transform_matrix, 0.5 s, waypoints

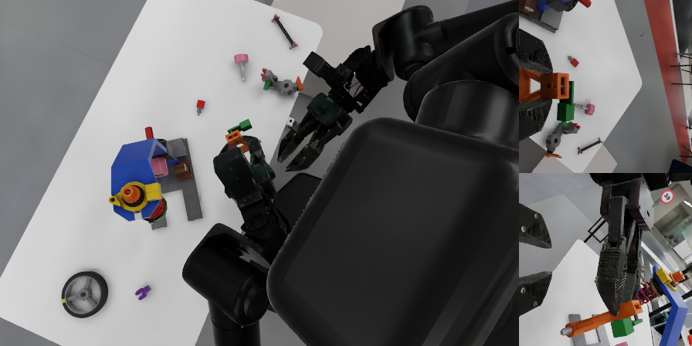R 162 -137 274, 33 87 -36, 65 -49 -58, 30. L 274 -137 292, 50 -62 -60, -69 -71 15, 30. Camera 161 16 958, 7 -16 -98, -93 -38 0
right matrix: 0.685 0.647 0.335 0.162 0.037 -0.490 0.871 -0.137 0.728 -0.584 -0.359 0.274; gripper: 0.030
left matrix: 0.518 -0.691 0.504 0.274 -0.340 -0.707 -0.620 -0.137 0.785 0.151 -0.601 0.292; gripper: 0.030

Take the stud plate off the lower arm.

right matrix: 0.374 0.707 0.600 0.237 0.188 -0.692 0.697 -0.211 0.908 -0.148 -0.392 0.331; gripper: 0.031
left matrix: 0.518 -0.691 0.504 0.274 -0.339 -0.707 -0.620 -0.137 0.785 0.150 -0.601 0.292; gripper: 0.000
